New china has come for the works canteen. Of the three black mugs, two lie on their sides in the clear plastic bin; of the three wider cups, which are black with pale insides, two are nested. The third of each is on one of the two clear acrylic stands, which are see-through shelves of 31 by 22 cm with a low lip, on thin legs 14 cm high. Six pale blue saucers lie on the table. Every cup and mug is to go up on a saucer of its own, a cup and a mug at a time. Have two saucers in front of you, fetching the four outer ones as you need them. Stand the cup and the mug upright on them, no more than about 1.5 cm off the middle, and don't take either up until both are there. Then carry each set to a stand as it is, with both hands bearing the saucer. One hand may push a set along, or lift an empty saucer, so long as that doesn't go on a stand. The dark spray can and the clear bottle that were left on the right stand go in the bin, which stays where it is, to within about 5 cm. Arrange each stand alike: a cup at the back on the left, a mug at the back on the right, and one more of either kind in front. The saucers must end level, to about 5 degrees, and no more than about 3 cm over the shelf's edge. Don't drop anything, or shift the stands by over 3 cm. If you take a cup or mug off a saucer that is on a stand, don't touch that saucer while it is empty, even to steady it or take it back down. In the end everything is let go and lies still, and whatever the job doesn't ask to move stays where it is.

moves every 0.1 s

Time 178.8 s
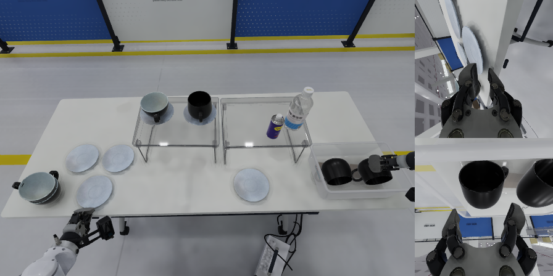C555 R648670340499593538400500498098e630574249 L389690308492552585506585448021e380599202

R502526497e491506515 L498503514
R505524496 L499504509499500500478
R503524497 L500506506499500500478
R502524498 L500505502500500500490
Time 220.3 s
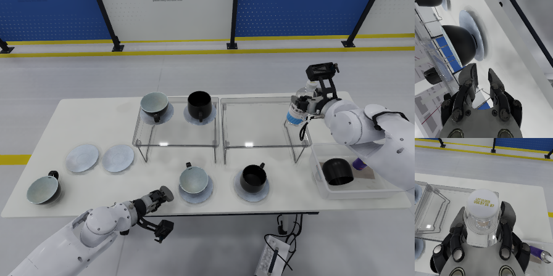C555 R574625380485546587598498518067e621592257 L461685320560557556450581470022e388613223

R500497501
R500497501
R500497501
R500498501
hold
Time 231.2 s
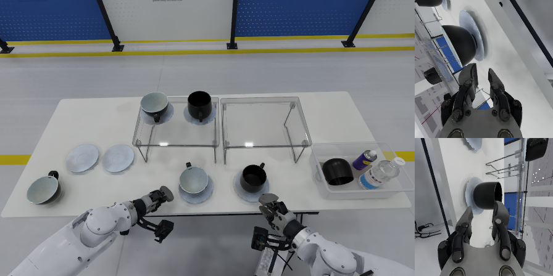C555 R539674310450541576504413549043e628607228 L461685320560557556450581470022e388613223

R491502501501497497500
R493503501501498497500
R492503501501497497500
R492502501501497498500
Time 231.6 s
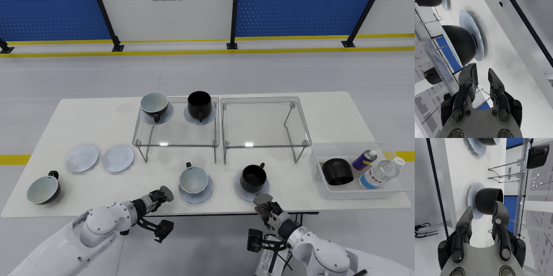C555 R535675310448542574498412548043e627609230 L461685320560557556450581470022e388613223

R493502502501497497500
R493502501501497497500
R493501501501498498500
R493502501500498498500
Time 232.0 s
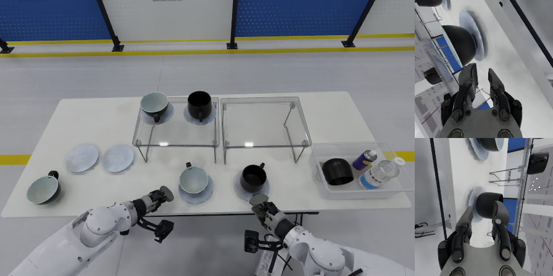C555 R532676309447543573493412547043e626610231 L461685320560557556450581470022e388613223

R496501501
R499500502
hold
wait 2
R489503502502495495493
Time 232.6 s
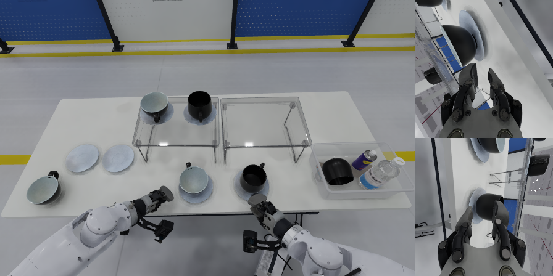C555 R531677310446544572490412547041e625611232 L461685320560557556450581470022e388613223

R477507502502491492493
R472507505502490491492
R473507507502490491495
R474506509502490491494
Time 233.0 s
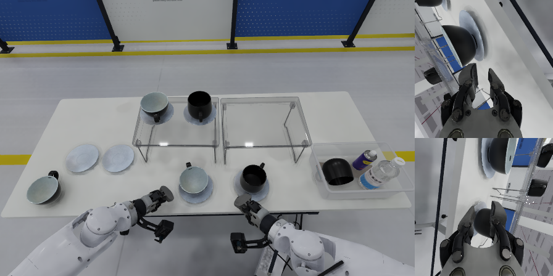C555 R520680311442550565472413542032e620614238 L461685320560557556450581470022e388613223

R475507510502490491500
R486503507502494495500
R489503508501495496500
R487506509501494494500
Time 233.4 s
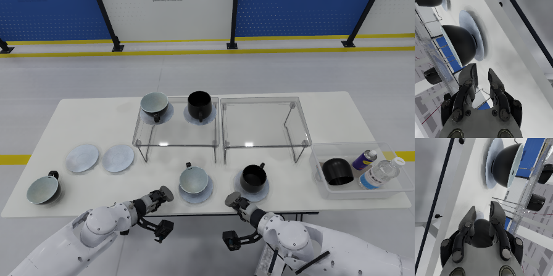C555 R513682314441554560461416537029e615616243 L461685320560557556450581470022e388613223

R485503510502494495500
R492502506501497497500
R494502506500498497493
R494502506500497497493
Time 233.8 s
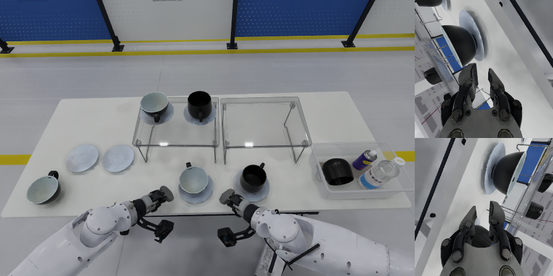C555 R509683316440556557454418533025e611617247 L461685320560557556450581470022e388613223

R494501506501497498500
R495502505501498498500
R494502505500497497500
R494501505501497497500
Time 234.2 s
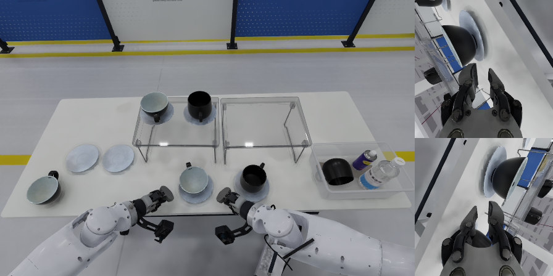C555 R506684318440558555450419531023e609617250 L461685320560557556450581470022e388613223

R495500506501498498500e495503503
R497502502
hold
hold
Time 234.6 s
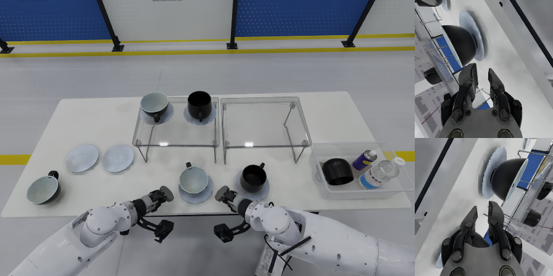C555 R506684319440558555449419530023e608618250 L461685320560557556450581470022e388613223

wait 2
R495508503 L506508502
R490515505 L511515504500499500500
R493513503 L510512502
R493509503 L510507504
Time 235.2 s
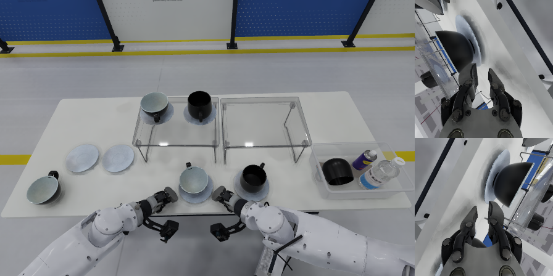C555 R502688321440558555449419530023e604620252 L464689321560557556451581469022e392616224

R490507505 L511505506
R488505504 L512505505
R494503503 L506504503
R495501503 L506502503
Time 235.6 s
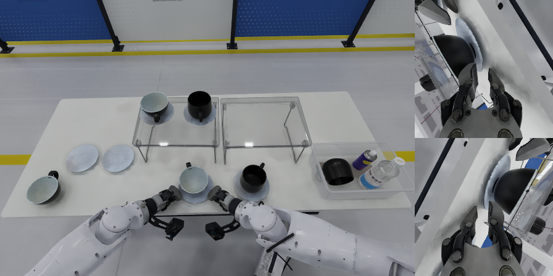C555 R499690322440558555449419530023e600622253 L467690322560557556451581469022e394619226

R495501504 L507501503
R494500504 L508500503
R495500504 L506500503
R496503503500500500478 L505503503500500500478
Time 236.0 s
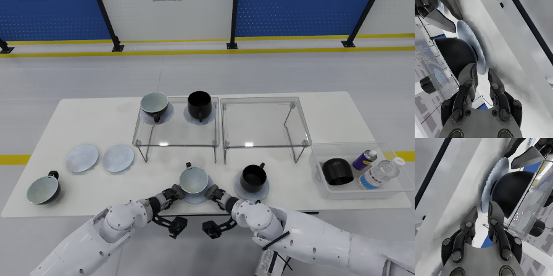C555 R496690323440558555449419530017e598623254 L470691324560557556451581469016e396620227

R497505503500500500478 L504505502500500500478
R498504502500500500490 L503504501500500500490
R499502500500500500495 L503502500
R499502499500500500495 L504501499
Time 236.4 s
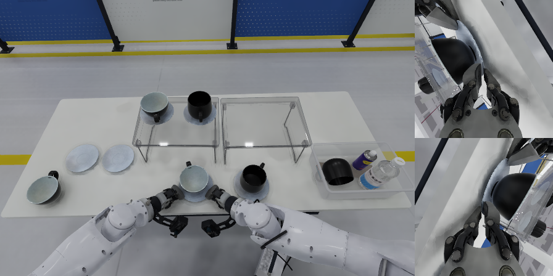C555 R496691324440558555449419529006e597623254 L470692325559557557451581469005e396621227

R499502499500500500495 L504501498
R499502498 L504501498
R499502498 L504501498
R499502498 L504501498
R499501498 L504501497
R499501498 L503501497
R499502498 L503501498
R499501498 L503501498
R499501498 L503501498
R499501497 L503501497
R499501497 L503501497
R499501498 L503501497
R499501498 L503501497
R499493498 L503493497
R500485498 L504485497
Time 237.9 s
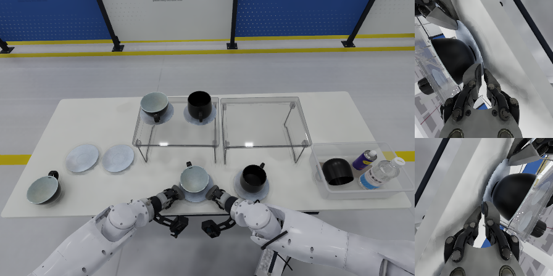C555 R496691323441559555448420530006e598622254 L470691324559558556450581468005e396620227

R505473500 L509473499
R509463504 L513463503
R516460505 L521461504
R523461505 L527462504
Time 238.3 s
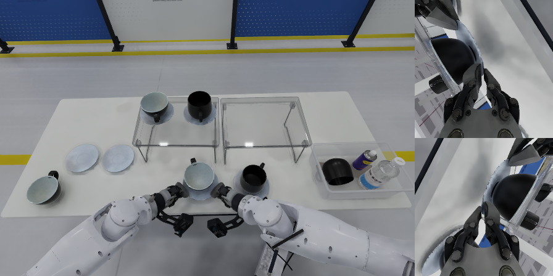C555 R502680322441560554448420531006e606618253 L476681323559559555450580468005e395619228

R526462505 L530462504
R525461505 L530462504
R525461505 L530462503502499498496
R525461505 L530462503
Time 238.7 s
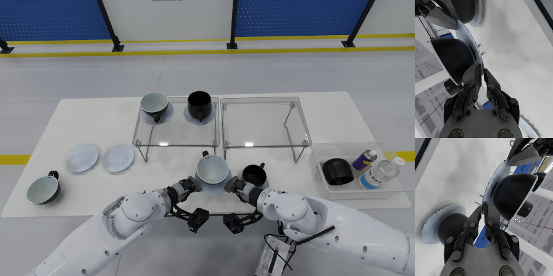C555 R514668322441560554448420531006e616610249 L488668323558559556450580467005e398621231

R526462505 L530462503
R526461506502499501495 L530462504
R526464509 L530465507
R525467512 L529468510
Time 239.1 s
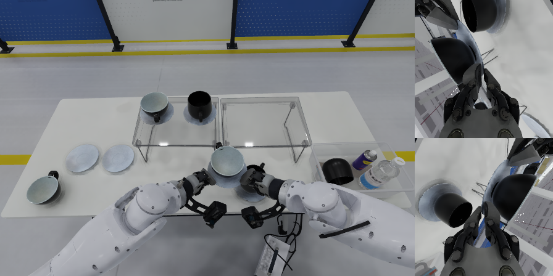C555 R525657324440560553448420531006e625601245 L499657325558559556450580467005e404624236

R523472515 L526473513
R521476516 L524477515
R519481519e505494495 L523482518
R519484522e503496498 L522485520e516493526
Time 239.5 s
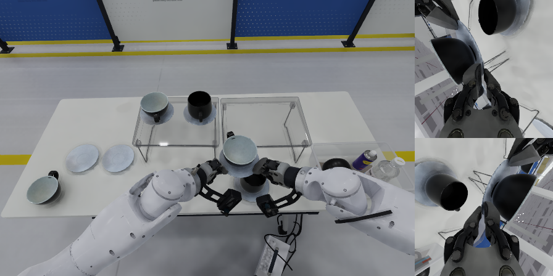C555 R534650330440560554448420531006e628597243 L508651331559558556451581468005e412625245

R519487527 L522488525e516490529
R520489531 L523490529
R520489534 L523490532
R512491524 L515492521
